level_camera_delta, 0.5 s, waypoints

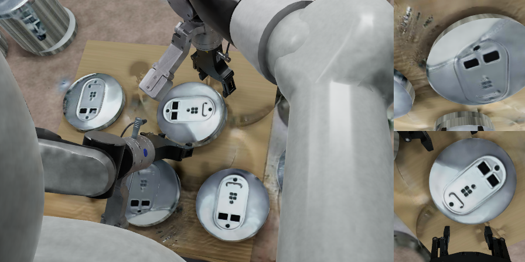R -111 810 482, -5 100 -5, -72 0 70, 57. L -193 815 357, 20 86 46, -91 -1 41, 51. Camera 869, -16 89 42, 98 18 0

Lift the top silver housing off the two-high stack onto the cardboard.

R530495475497548505512 L480490520495547503518
